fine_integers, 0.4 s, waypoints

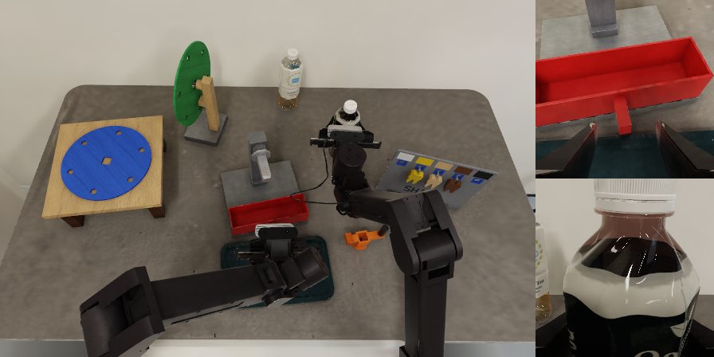R 592 -208 147, 99 -13 -4, -13 -99 7, 56. L 295 -25 87, 78 4 -62, 4 -100 -1, 44. Camera 1 3 873, 50 -1 -87, 0 -100 1
59161,-20771,14740,21722,-603,20695,5649,29511,-2543,8719,-28028,-468,-13499,4415

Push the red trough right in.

61662,-21895,13926,21903,-1971,20267,4572,30207,-2315,6782,-27142,-1877,-14183,4413
